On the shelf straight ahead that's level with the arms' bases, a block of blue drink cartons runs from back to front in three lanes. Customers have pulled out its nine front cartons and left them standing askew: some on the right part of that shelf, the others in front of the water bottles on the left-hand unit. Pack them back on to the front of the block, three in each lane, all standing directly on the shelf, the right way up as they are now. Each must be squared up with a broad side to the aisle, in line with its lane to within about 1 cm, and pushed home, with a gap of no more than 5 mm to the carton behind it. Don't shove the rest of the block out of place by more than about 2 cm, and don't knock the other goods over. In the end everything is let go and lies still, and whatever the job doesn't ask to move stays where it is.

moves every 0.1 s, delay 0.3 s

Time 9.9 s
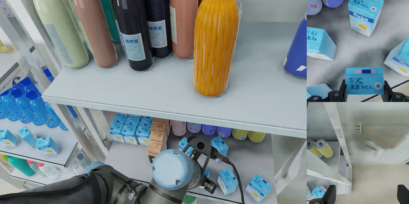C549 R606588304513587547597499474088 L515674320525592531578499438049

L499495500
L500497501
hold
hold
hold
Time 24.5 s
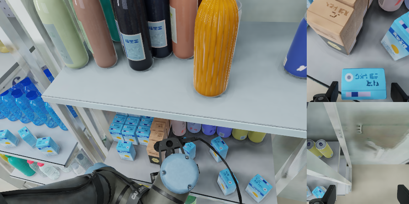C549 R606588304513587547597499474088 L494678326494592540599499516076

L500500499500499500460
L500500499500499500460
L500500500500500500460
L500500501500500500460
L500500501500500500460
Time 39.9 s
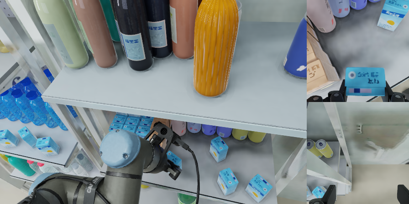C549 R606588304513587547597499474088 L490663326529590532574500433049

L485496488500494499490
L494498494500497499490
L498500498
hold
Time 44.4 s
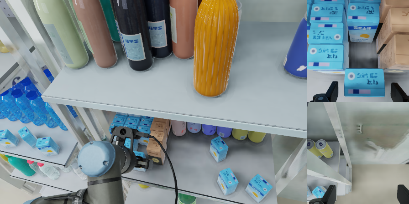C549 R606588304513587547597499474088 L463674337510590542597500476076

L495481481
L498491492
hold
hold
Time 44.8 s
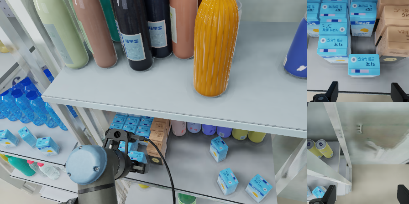C549 R606588304513587547597499474088 L461666329510590542597500476076

hold
L505499501500502500500
L517497501500508500500
L536495501499518500500
L555494498499527500500
L570495494499534501500
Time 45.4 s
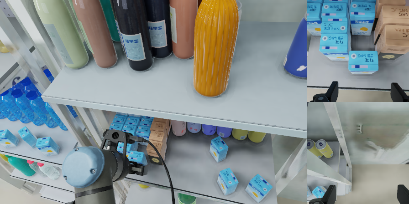C549 R606588304513587547597499474088 L463665329511590542596500474076

L580497488499538501500
L586500480499540501500
L587503472499540501500
L582505466499537501500
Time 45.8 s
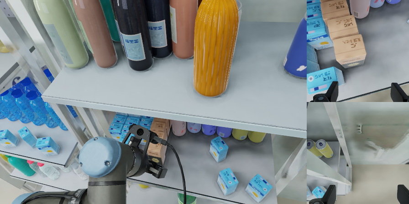C549 R606588304513587547597499474088 L482664328523591535583500444076

L571506465499532501500
L555507469500525500500
L535505478500516500500
L516503490500508500500
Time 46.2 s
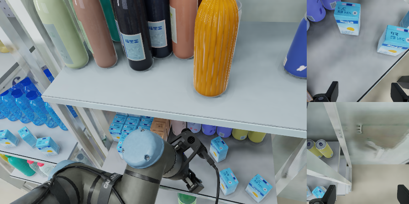C549 R606588304513587547597499474088 L512665318535592519548500412076

L504500497
hold
hold
hold
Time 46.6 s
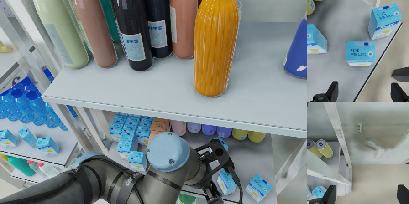C549 R606588304513587547597499474088 L524666311538592512530500405076

hold
L507506504
L524520511
L539535516
L537535513
L520521506
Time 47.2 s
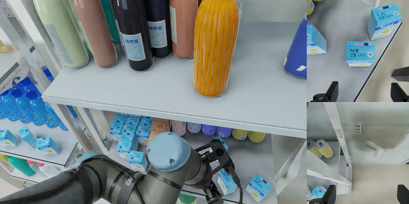C549 R606588304513587547597499474088 L526668313538592512530500405076

L506506501
hold
hold
hold
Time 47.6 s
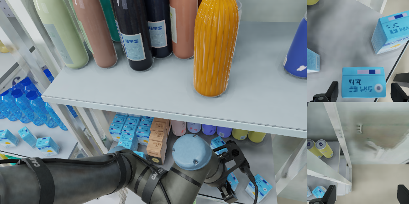C549 R606588304513587547597499474088 L535677316538592512530500405076

L500500500500500500460
L500500500500500500460
L500500500500500500460
L500500500500500500460
L500500500500500500460
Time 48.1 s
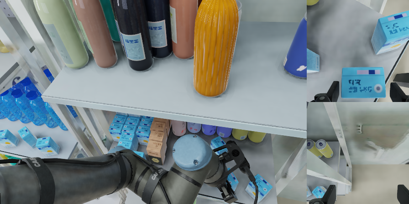C549 R606588304513587547597499474088 L535677316538592512530500405065

L500500500500500500460
L497491489500500500460
L494482478
L490470463
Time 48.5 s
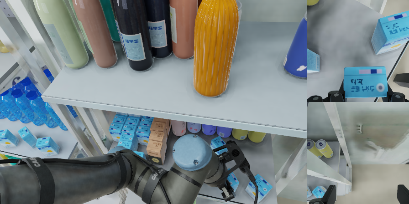C549 R606588304513587547597499474088 L535677316538592512530500405049

L488466458
L492476470
L496489487
hold
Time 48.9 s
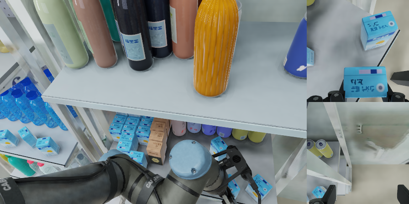C549 R606588304513587547597499474088 L533669305538592512530500405049

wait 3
L496500503500498500490
L485499511500494500490
L468498522500488500490
L450497532500482500490
L436498536500477500490
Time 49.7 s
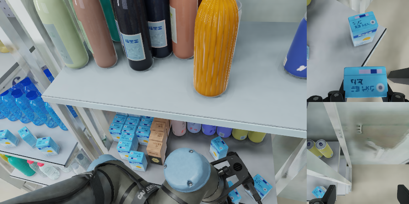C549 R606588304513587547597499474088 L531666302538592512531500405049

L426500535500473500490
L420503530500470500490
L417507523500469500490
L419510516500468500490
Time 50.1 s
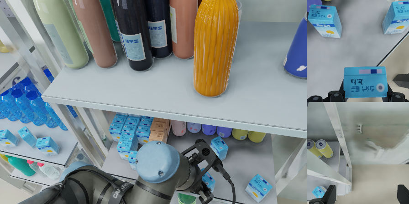C549 R606588304513587547597499474088 L513665313534592520552500414049

L424514510500469500490
L432516505500471500490
L441517501500474500490
L452516498500478500490
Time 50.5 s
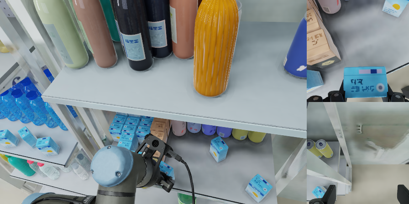C549 R606588304513587547597499474088 L483668321524592532580500440049

L465513497500483500490
L478509498500489500490
L491504499500495500490
L497501500
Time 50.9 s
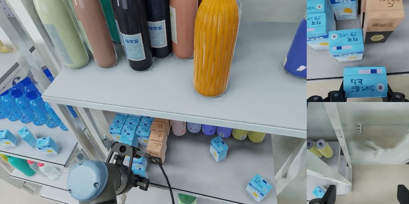C549 R606588304513587547597499474088 L463674321513592538595500468049

hold
hold
hold
hold
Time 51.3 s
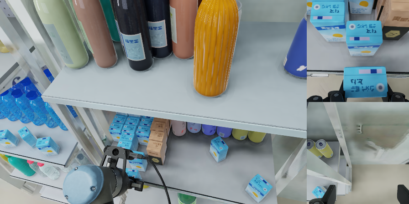C549 R606588304513587547597499474088 L459675320510592539597500475049

L502501506
L503502512
L505503516
L504502515
L504502513500501500490
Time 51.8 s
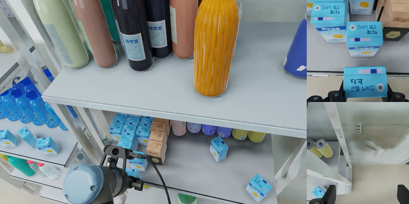C549 R606588304513587547597499474088 L459676321510592539597500475049

L502502510
L503501509
L503500509
L503499510
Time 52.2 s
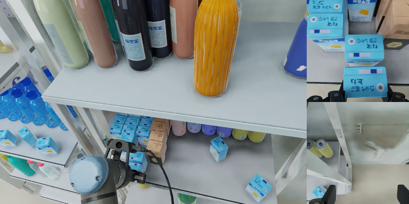C549 R606588304513587547597499474088 L460677327511592539597500474049

L502500509
L502500509
L502500508
L502499507
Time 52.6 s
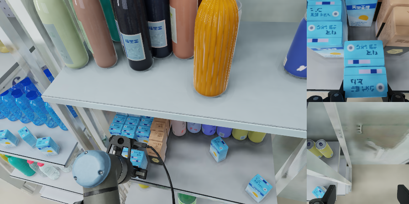C549 R606588304513587547597499474088 L461677330511592539597499474049

L502500506
L502500505
L501500505
L501499505
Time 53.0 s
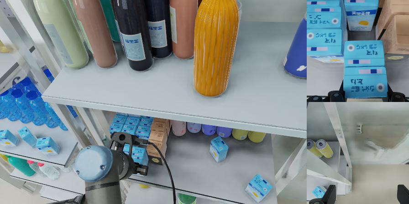C549 R606588304513587547597499474088 L462677332511592539597499474049

L501499505
L501500504
L501500503
L501500503
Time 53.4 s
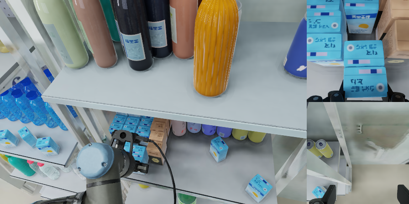C549 R606588304513587547597499474088 L462677334511592538597499474049

L501499503
L501500503
L501500503
L501500503
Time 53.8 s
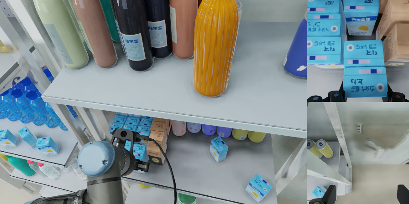C549 R606588304513587547597499474088 L463677335511592538597499474049

L500499502
L500500502
L501500503
L501501504
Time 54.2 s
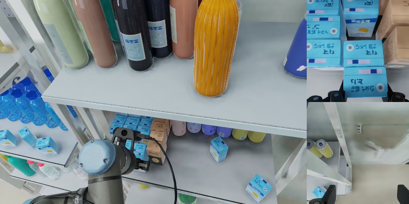C549 R606588304513587547597499474088 L463677336511592538597499474049

L501500503
L500501502
hold
hold
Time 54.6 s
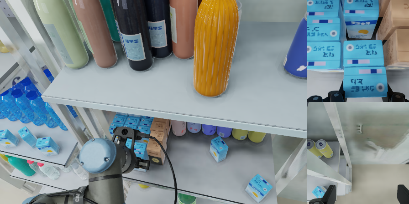C549 R606588304513587547597499474088 L463677337511592538597499474049

hold
hold
L500500500500500500527
L500499500500500500527
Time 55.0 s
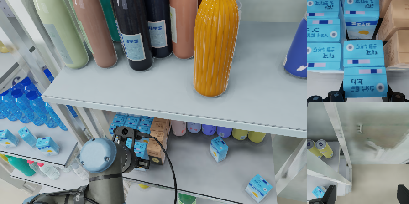C549 R606588304513587547597499474088 L463677337511592539597500474049

L500499500500500500527
L500500500500500500518
L499491493500500500505
L497482486
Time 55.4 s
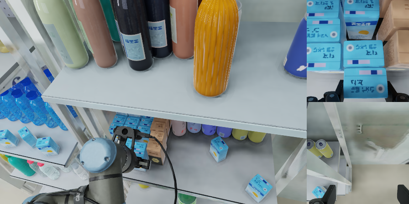C549 R606588304513587547597499474088 L463677337511592539597500474064

L494469477
L492465474
L495474482
L498488493
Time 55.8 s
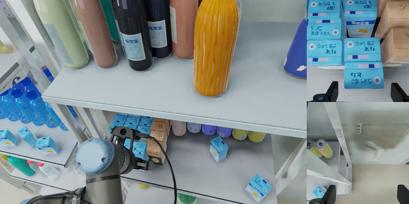C549 R606588304513587547597499474088 L462672333511592538597500474076

hold
hold
hold
hold
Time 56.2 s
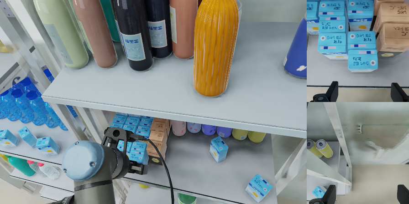C549 R606588304513587547597499474088 L461665329511592539597500474076

L503499501500501500500
L511497502500504500500
L524494503500507500500
L538492503500511500500
L552491502500514500500
L564492500500518500500
L575494495500519500500
L583496488500520500500
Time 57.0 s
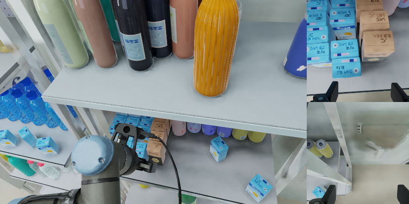C549 R606588304513587547597499474088 L471663330515592537594500465076

L589499480500521500500
L592503471500521500500
L591507462500520500500
L585510455500518500500
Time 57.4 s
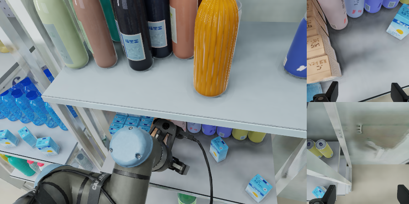C549 R606588304513587547597499474088 L498661328523591533582500443076

L575511453500517500500
L562511455500514500500
L547509462500511500500
L529506475500506500500
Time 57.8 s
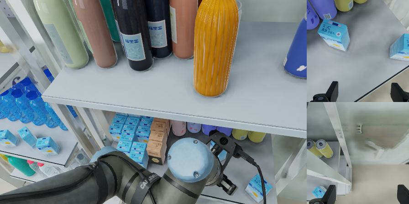C549 R606588304513587547597499474088 L530663314531591526566499425076

L512503489500503500500
L503501498
hold
hold
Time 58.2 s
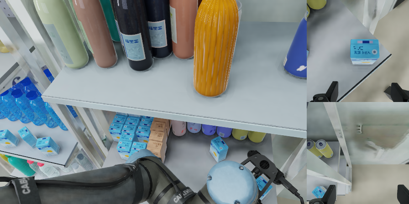C549 R606588304513587547597499474088 L546666302534591522556499417076

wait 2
L507506505
L523520515
L537536524500501500500
L534537521
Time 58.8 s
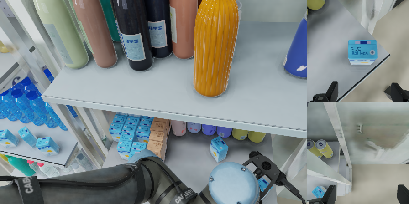C549 R606588304513587547597499474088 L547666302534591522556499417076

L518522511
L505506502
hold
hold
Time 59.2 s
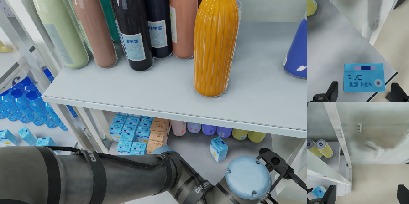C549 R606588304513587547597499474088 L557677309534591522555499417076

hold
L500500500500500500460
L500500500500500500460
L500500500500500500460
L500500500500500500460
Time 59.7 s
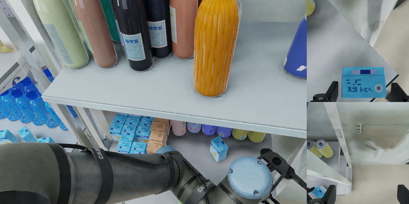C549 R606588304513587547597499474088 L558677310534591522555499416075

L500500500500500501460
L500500500500500501460
L497493491500500500460
L494486481
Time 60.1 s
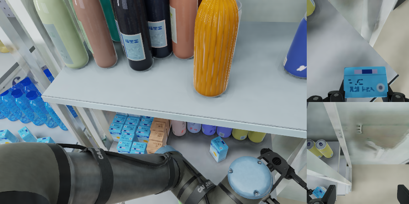C549 R606588304513587547597499474088 L558677310534591522555499416050

L491476468
L490472463
L488468459
L488469459
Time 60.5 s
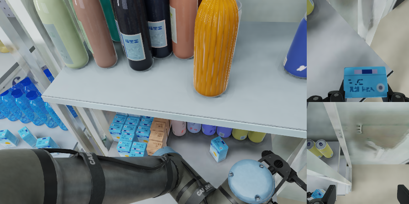C549 R606588304513587547597499474088 L557674306534591522555499416049

L492480474
L497492489
hold
hold
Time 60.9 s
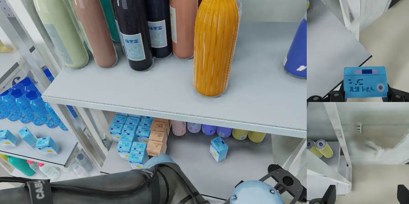C549 R606588304513587547597499474088 L553663292534591522555499416049

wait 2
L496500504
L487499513500497501490
L472497526500494501490
L457496538500491501490
L443495547500489500490
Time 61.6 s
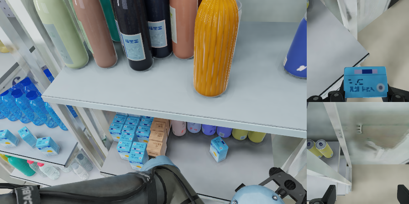C549 R606588304513587547597499474088 L552662291534591522555500417049

L431496549499487500490
L421498547499485500490
L415501542499484500490
L412505534500483500490
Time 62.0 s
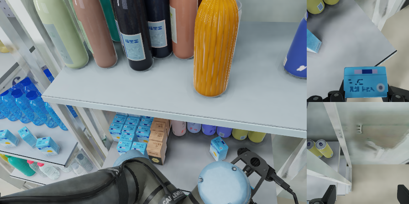C549 R606588304513587547597499474088 L533661307530592526566500425049

L412508526500482500490
L415512517500482500490
L421515510500482500490
L428519504500483500490
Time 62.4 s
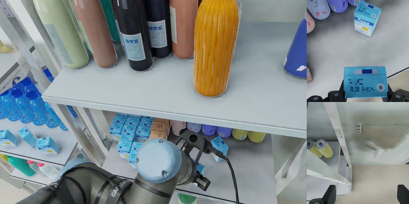C549 R606588304513587547597499474088 L505662319525592531579500438049

L437520499501484500490
L447521497501485499490
L457519495501487499490
L466517496500489500490
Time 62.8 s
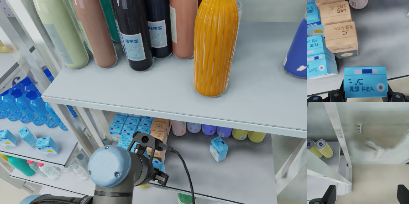C549 R606588304513587547597499474088 L477667323517592535590500457049

L476513496500492500490
L486509498500495500490
L494504499
L499502499
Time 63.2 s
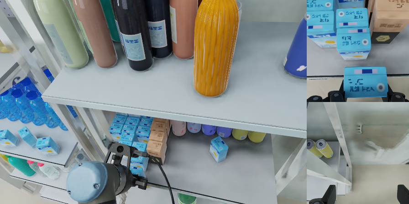C549 R606588304513587547597499474088 L462674321511592539596500472049

hold
hold
hold
hold
